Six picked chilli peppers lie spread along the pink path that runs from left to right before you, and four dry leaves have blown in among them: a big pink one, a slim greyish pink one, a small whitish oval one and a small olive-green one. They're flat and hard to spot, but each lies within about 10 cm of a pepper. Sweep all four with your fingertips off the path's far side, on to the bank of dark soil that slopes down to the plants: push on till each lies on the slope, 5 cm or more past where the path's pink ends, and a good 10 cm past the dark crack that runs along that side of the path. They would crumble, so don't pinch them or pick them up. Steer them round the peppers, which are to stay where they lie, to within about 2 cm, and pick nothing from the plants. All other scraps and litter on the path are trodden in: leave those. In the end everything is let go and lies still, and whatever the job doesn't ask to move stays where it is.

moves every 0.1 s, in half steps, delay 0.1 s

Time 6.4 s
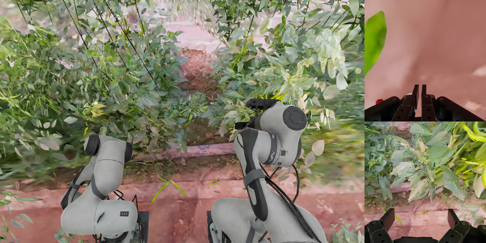C557 R569697370498589545600504498089e554649221 L348873320464591481547500412008e413727359

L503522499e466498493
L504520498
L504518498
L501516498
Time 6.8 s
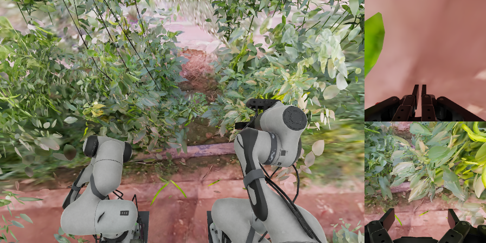C557 R569697370498589545600504498089e554649221 L348875320463591481547501412008e412728358

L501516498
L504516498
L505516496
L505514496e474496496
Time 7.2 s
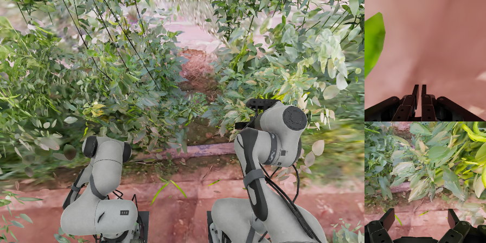C557 R569697370498589545600504498089e554649221 L348876320464591482547501412008e411728358

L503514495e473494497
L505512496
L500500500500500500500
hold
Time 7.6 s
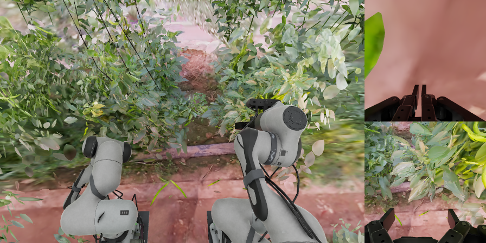C557 R569697370498589545600504498088e554649221 L348876320463591482546501411008e411728358

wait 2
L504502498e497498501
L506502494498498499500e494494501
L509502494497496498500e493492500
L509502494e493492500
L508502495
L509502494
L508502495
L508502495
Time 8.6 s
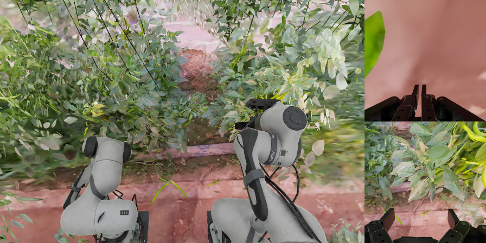C557 R569697370498589545600504498088e554649221 L347876320463591481546501411008e411728358

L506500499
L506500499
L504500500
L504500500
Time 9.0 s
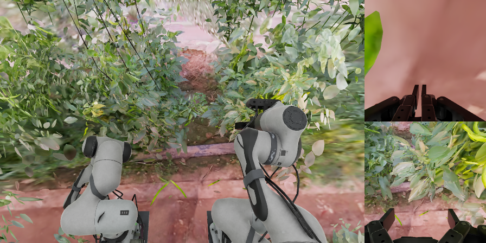C557 R569697370498589545600504498088e554649221 L348876320463591480547500412008e411728358

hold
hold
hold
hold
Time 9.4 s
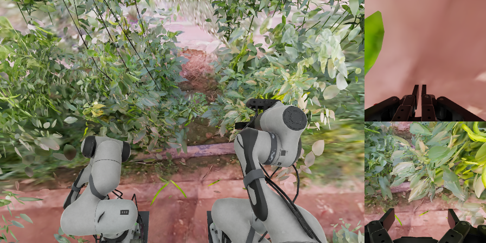C557 R569697370498589545600504498088e554649221 L348876320464591480549500413008e410727358

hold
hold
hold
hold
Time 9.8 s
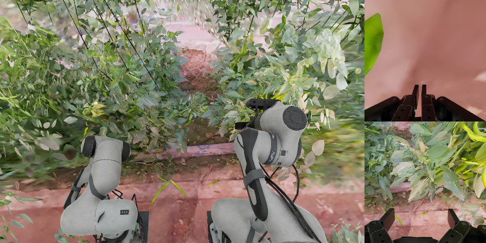C557 R569697370498589545600504498088e554649221 L348876320464591480548499412008e410727358

hold
L498490499
L498480499
L487456494502500497500
L471434489506500494500
L460414485508500491500
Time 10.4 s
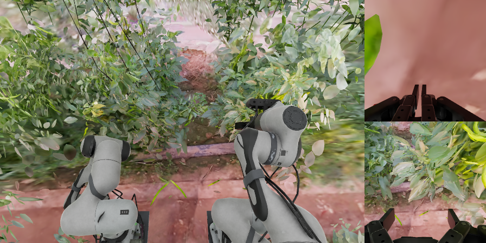C557 R569697370498589545600504498088e554649221 L349873319465592480548499412008e407724358

L449402480509500489500e386396486
L460422485506500490500e408414485
L475446491504500493500
L490466501
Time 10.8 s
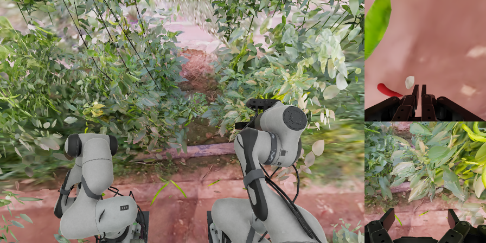C557 R569697370498589545600504498088e554649221 L343864316470594482549499413008e397715357

L497480505
L500486504
L501490503
L496490502
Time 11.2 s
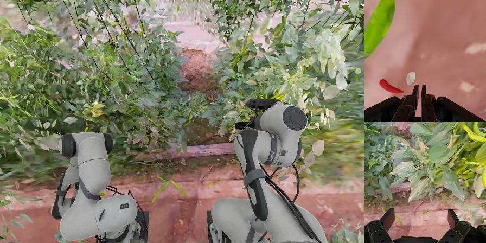C557 R569697370498589545600504498088e554649221 L343863317471594483548499412008e394712356

L493490500
L493492500
L496496500
hold
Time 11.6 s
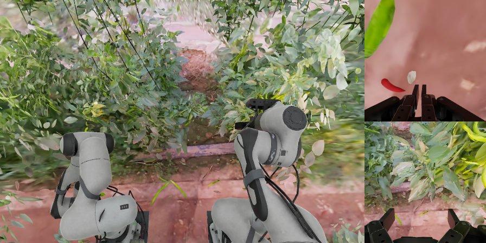C557 R569697370498589545600504498088e554649221 L342861317470594483547499412008e395712357

hold
hold
hold
L474518500501506503500
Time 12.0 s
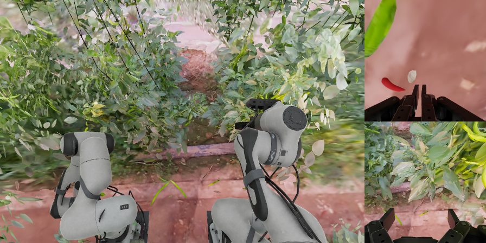C557 R569697370498589545600504498088e554649221 L342861317470594483548499412008e395713357

L449536499501512503500
L439546500500516504500
L430556499498520503500
L431560497499522502500e448558466
L436558498499520502500e443550462
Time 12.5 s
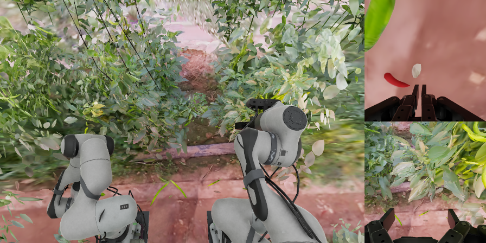C557 R569697370498589545600504498088e554649221 L334864317466593484542500409008e393716355

L441552496500518500500
L450546497501512503500
L467544500502508501500
L482544503501506503500
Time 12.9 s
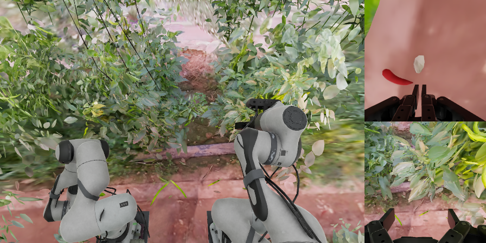C557 R569697370498589545600504498088e554649221 L327868316465593486536500407008e388720352

L489542503
L494540501e477524481
L496538500e475518480
L497536498
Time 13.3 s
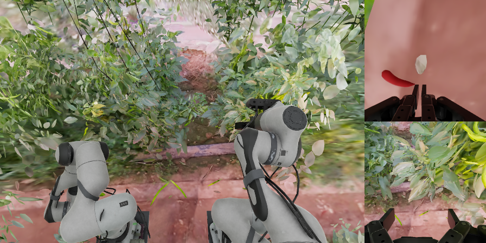C557 R569697370498589545600504498088e554649221 L326871317464592487534500406008e387722351

L496532495
L492528495
L493528496
L496528495
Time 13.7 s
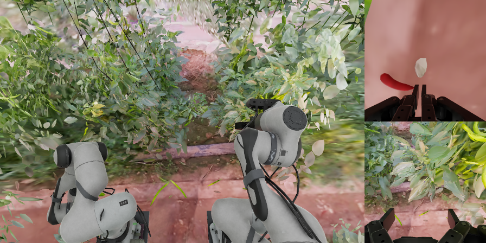C557 R569697370498589545600504498088e554649221 L326872317464593488534501406008e385723350

L496530495e477512481
L496530495e474510481
L497530493
L497528493
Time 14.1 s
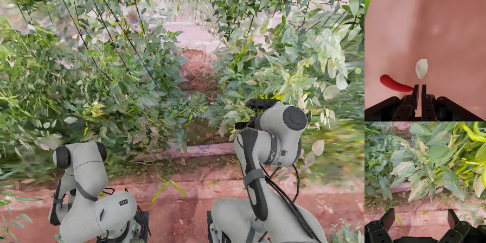C557 R569697370498589545600504498088e554649221 L327873317464592488534501406008e385723349

L494524494
L496522495
L497522493
L497522493
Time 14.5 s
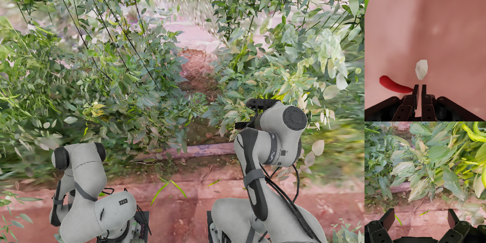C557 R569697370498589545600504498088e554649221 L326874317464592488534501406008e383724348

L499518494
L498514496
L498508496
L500500500
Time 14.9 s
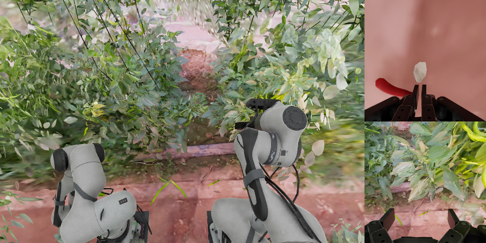C557 R569697370498589545600504498088e554649221 L326876317464592487535500406008e382724347

L500500500500500500500
hold
hold
Le500500500
L498502499498502499500e498500499
Le497500498
Le497500498
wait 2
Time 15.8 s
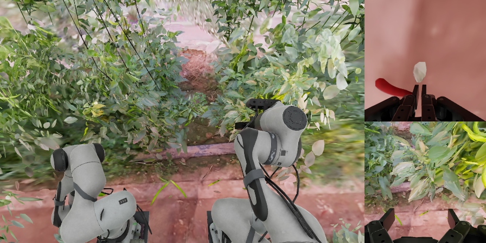C557 R569697370498589545600504498088e554649221 L326876317464592487534500406008e382724347

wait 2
L502502501
L504502500
L505502503
L508502505
L514502508
L517500511499500502500
L523500512
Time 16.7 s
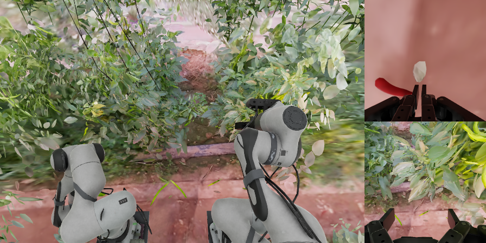C557 R569697370498589545600504498088e554649221 L326876317464592487534500406008e383724347

L527500514e520498513
L531500515e524500515
L535500512499502502500
L540500515
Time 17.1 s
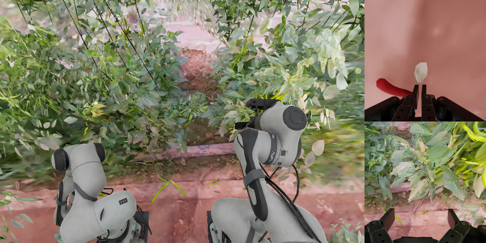C557 R569697370498589545600504498088e554649221 L326876317463592486535500406008e384724348

L543500515
L542500512497502501500
L500500500500500500500
hold
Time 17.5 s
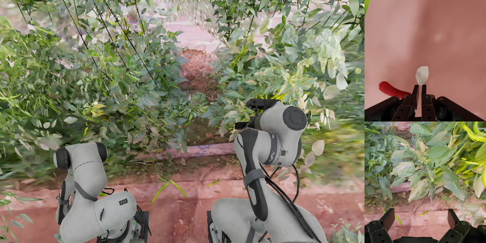C557 R569697370498589545600504498088e554649221 L328876318462591486535500406008e385724349

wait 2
L499500497e493498496
L497502493500502496500e482496491
L495502492e477494488
L499502494e480494490
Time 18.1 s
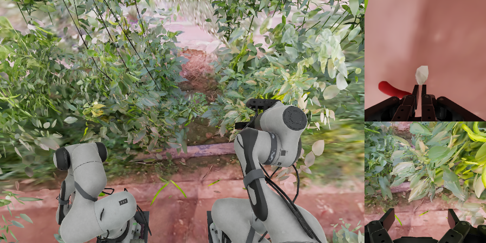C557 R569697370498589545600504498088e554649221 L327876318462592486535500406008e384724349

L503502499
L508502503
L508502505
L510502506
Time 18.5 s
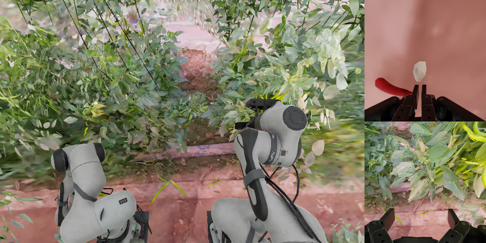C557 R569697370498589545600504498088e554649221 L326876317462592486535500406008e383724348

L510502506
L510502506
L510502506
L510502506
L510502506
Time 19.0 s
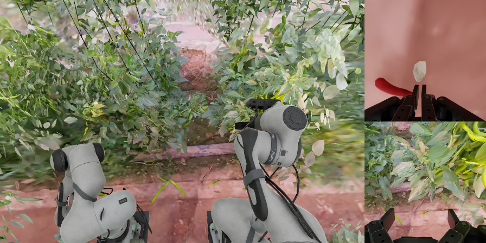C557 R569697370498589545600504498088e554649221 L326876317463592486535500406008e382724347

L510502506
L510502506
L510502506
L510502506
L512502507
L514502508
L515502510
L520502510
L523502512
L529502514500502500500
L533500516
L537500516e529500518
L540500515499502502500
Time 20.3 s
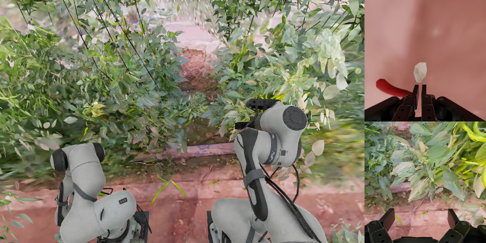C557 R569697370498589545600504498088e554649221 L327876317463592486534500406008e383724348

L541500514
L540500511
L539500510498500503500
L538500507
